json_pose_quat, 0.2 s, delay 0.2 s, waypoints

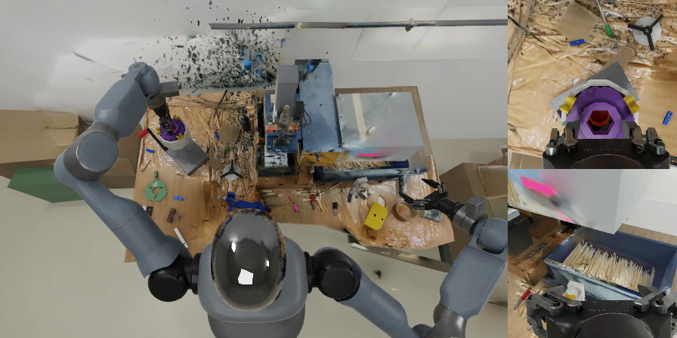R 294 -572 282, 70 40 -60, 49 -87 -2, 103. L 565 328 261, -1 0 -100, -97 -23 1, 60. Camera -16 -15 1283, 36 1 -93, -1 -100 -1
{"right": {"position": [0.294, -0.572, 0.282], "rotation": [0.119, -0.867, -0.221, -0.431], "gripper": 0.103}, "left": {"position": [0.565, 0.328, 0.261], "rotation": [0.003, 0.785, -0.620, -0.001], "gripper": 0.060}}

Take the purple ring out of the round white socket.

{"left": {"position": [0.565, 0.328, 0.270], "rotation": [0.003, 0.786, -0.618, -0.001], "gripper": 0.043}}
